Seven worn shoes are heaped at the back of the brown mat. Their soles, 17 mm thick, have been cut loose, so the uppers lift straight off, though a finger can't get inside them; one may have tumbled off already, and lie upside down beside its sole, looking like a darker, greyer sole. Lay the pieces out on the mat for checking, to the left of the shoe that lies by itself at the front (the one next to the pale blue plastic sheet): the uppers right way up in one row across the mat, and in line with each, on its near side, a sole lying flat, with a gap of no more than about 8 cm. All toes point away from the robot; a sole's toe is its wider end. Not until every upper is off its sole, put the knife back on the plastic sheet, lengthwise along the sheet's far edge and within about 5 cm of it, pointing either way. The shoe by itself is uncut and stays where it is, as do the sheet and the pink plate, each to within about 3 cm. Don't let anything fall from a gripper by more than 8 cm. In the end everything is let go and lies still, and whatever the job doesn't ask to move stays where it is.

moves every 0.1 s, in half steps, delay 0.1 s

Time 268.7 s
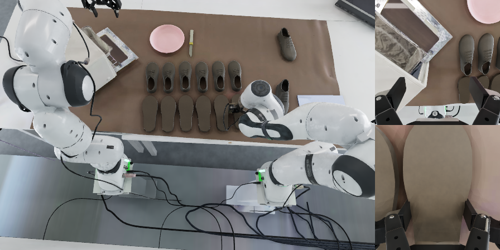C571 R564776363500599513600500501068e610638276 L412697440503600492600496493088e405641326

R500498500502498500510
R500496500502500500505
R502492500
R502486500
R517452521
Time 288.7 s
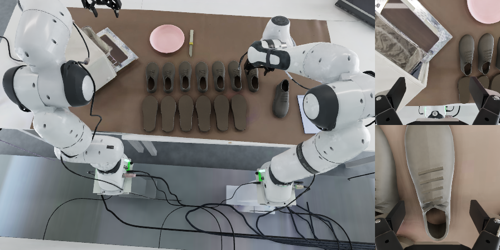C571 R589764414499600493599500486086e604642315 L412697440503600492600496493088e405641326

R532482538494556502500
R529492540494558504500
R523500543492558505500
R519504545492558506500
R517504547493558508500
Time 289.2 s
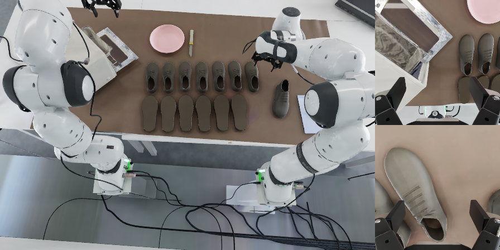C571 R598761420499600494588498453086e605642317 L412697440503600492600496493088e405641326

R515504549493560510500
R517504549493560510500
R517504549493560510500
R517502549495560510500
R515502549495558510500
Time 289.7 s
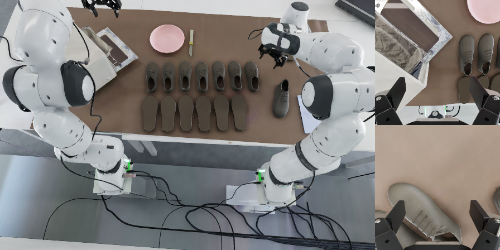C571 R604761428494600494565499424086e605645323 L412697440503600492600496493088e405641326

R515502549495558510500
R515502549495558510500
R517502551495558510500
R517502551495558510500
R517502551497558510500
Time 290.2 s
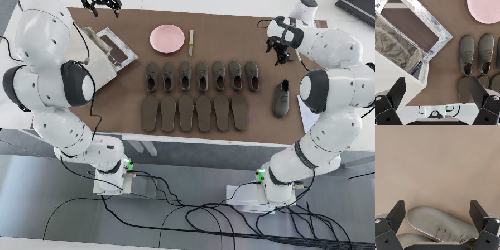C571 R610761435491600497534500406086e606647328 L412697440503600492600496493088e405641326

R517502553497560510500
R515500553497560510500
R518500555499558510500
R518502555499558510500
R518502555499558510500
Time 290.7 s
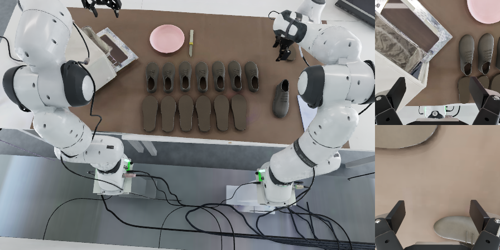C571 R616761442488599501497500400086e607650332 L412697440503600492600496493088e405641326

R518502557501558508500
R520502559501558508500
R520502561503558508500
R520504561503558508500
R520504561503558508500
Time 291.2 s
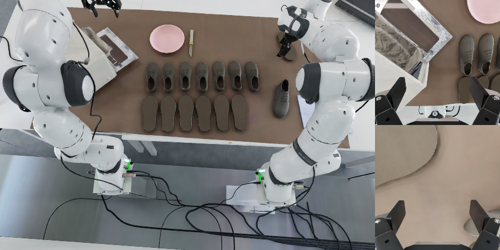C571 R622761449488599506461500408086e607652336 L412697440503600492600496493088e405641326

R520504561503558508500
R520502563505556508500
R520502563505556508500
R520502563505556508500
R520502563504558506500
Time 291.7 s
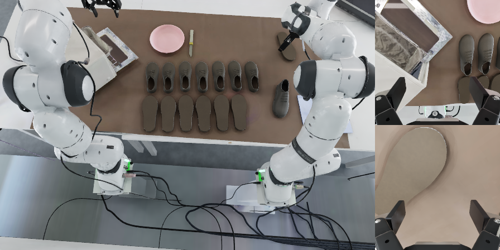C571 R629761456489599512431501428086e607655340 L412697440503600492600496493088e405641326

R520504563504558506500
R518504563504556506500
R514506561504552506500
R512508557504546504500
R507508552504540504500
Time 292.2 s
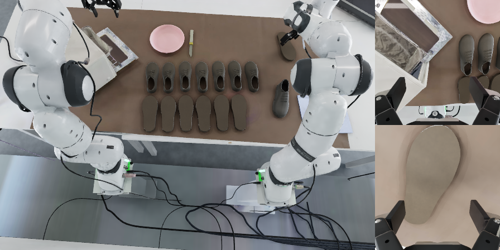C571 R635762464493598516410501456086e607659344 L412697440503600492600496493088e405641326

R499506542504528504500
R494504538504522504500
R494502536504520504500
R494502536504522504500
R496502536504522502500
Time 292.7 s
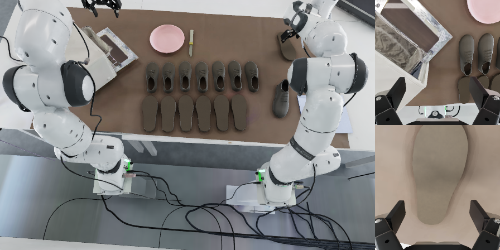C571 R638763467495598518404500471086e606662347 L412697440503600492600496493088e405641326

R496504538504522502500
R494504534504518502500
R490502531504510502500
R486502527504506502500
R484500525
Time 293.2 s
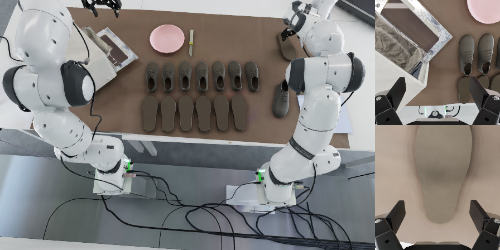C571 R640763469497598519402501480086e606663349 L412697440503600492600496493088e405641326

R483498523
R483498521
R487500519
R491502513
R496502506
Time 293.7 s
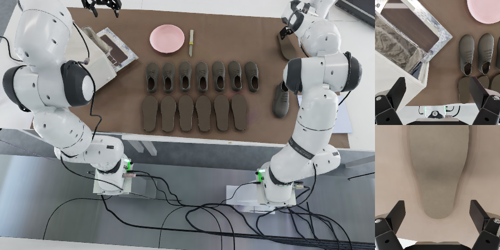C571 R638763472497598521402501482086e604664350 L412697440503600492600496493088e405641326

hold
R502498496
R502496494
R500496494
R498498494
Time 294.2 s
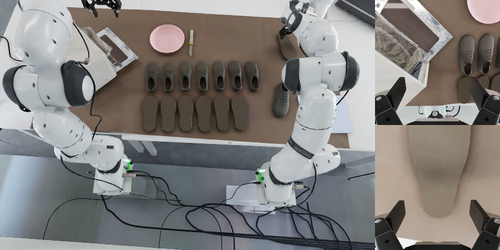C571 R638764473497598521402501482086e604665350 L412697440503600492600496493088e405641326

R498498496
R498496496
R498496496
R498496496
R498496498
R500516498
R500534498
R500546498
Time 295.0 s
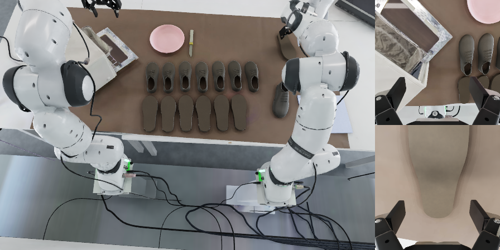C571 R638764472497598520402500482086e604666351 L412697440503600492600496493088e405641326

R502554498
R502554500
R504546502
R504540504
R504536502
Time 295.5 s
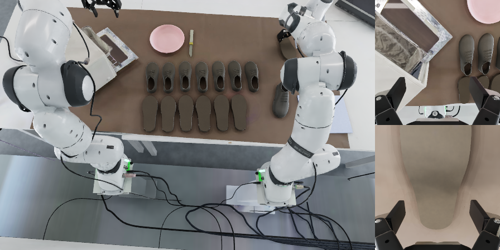C571 R637770472496598519402500482086e604667352 L412697440503600492600496493088e405641326

R504534502
R504534502
R504530502
R504524502
R504520502
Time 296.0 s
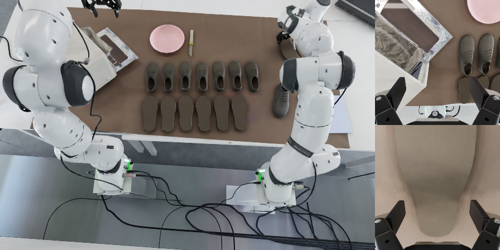C571 R637773472496598519402500482086e604669353 L412697440503600492600496493088e405641326

R504516502
R504514500
R502510500
R500504500
hold
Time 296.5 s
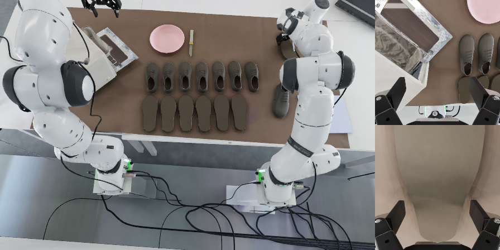C571 R638776472497598520402501481086e604669354 L412697440503600492600496493088e405641326

hold
hold
R500498500500500502460
R500498500500500502460
R500498500500500500460
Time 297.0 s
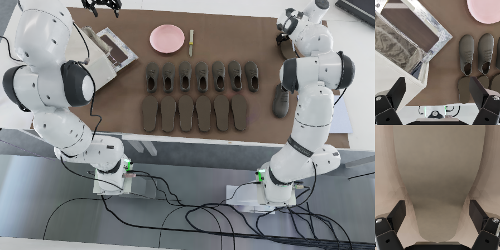C571 R638776472496598521402500481068e604669354 L412697440503600492600496493088e405641326

R500498500498500500460
R500498500498500500460
R500498500498500500460
R500450500498500500460
R500400500
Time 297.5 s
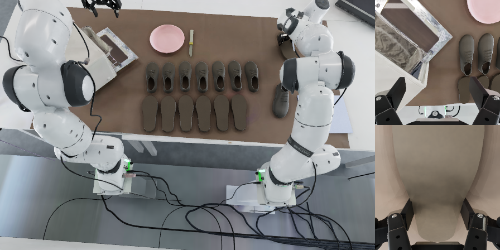C571 R638775472496598521402500481064e604668353 L412697440503600492600496493088e405641326

R500404500
R504422496
R505456492
R507484490496502494490
R509496489495502492490
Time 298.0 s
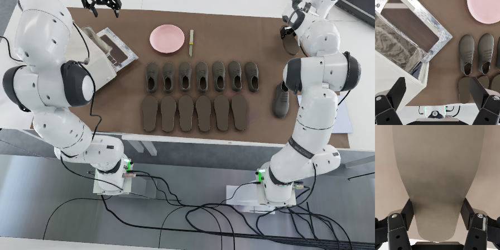C571 R637764473493597522402497480064e605665351 L412697440503600492600496493088e405641326

R509498489495502492490
R507496492496504494490
R504496494498504496490
R500496496
R498496498
